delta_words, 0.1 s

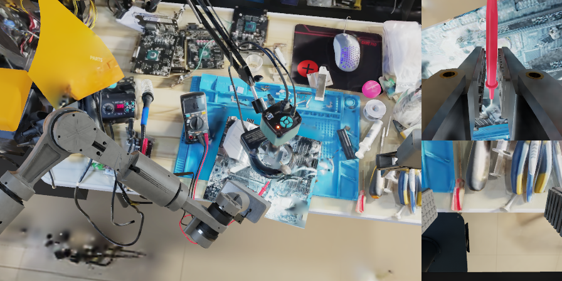R 428 1009 388, 2 100 5, 99 -2 -10, 81. L 110 1106 365, 25 91 33, -80 0 59, 9. Camera 1148, 0 91 42, 100 0 0

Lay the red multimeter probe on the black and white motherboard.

L right 1 tipaway 0 close 9
